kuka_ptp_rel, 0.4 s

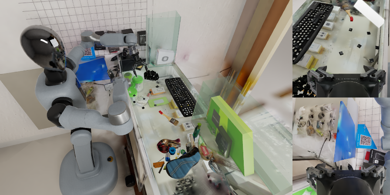R joints -138 -59 101 118 4 19 -8, 278 193 191, -19 89 -41, -9 40 91, 102. L joints 144 26 -109 -82 -46 31 69, 549 235 124, 17 -56 -81, -96 -29 0, 102. Camera 255 -861 983, 20 68 -70, 96 -28 0

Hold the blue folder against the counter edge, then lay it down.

R: PTP_REL {A1 -8.09, A2 -0.33, A3 -2.19, A4 6.26, A5 -8.51, A6 -14.11, A7 9.20}
R: GRIP(80.5)
L: PTP_REL {A1 -0.06, A2 0.02, A3 0.06, A4 -0.01, A5 0.00, A6 0.03, A7 0.01}
